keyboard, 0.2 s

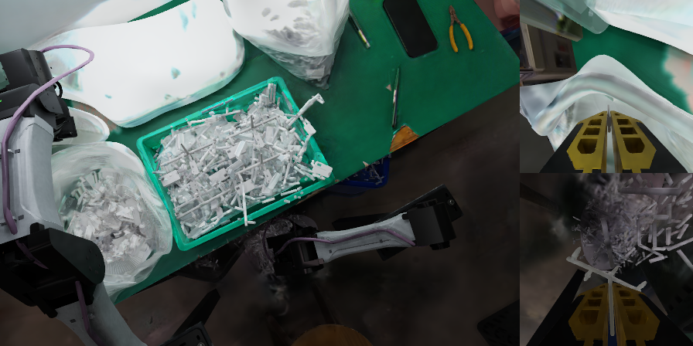R 146 1246 -34, 0 100 0, -86 0 52, 4. L -463 680 202, -59 80 4, 78 56 28, 4. Camera 749, 0 99 17, 100 0 0

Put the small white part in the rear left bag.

R> z30 L> z13
